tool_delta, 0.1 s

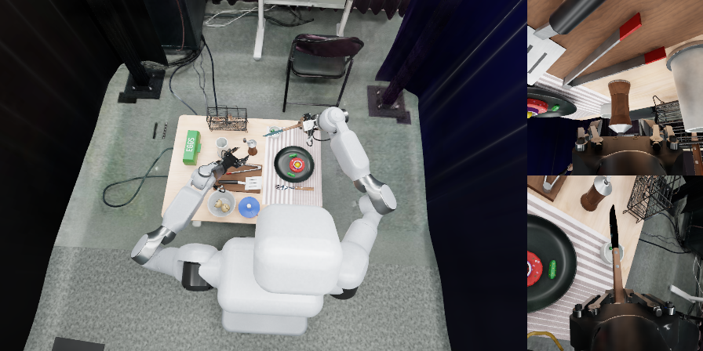R 180 1166 702, -31 85 43, -28 -51 82, 15. L -88 1253 601, 55 49 68, -78 1 62, 64. Camera 1351, 1 94 35, 100 -1 0

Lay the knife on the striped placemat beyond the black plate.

R476480515504503510485 L500500500500500500501
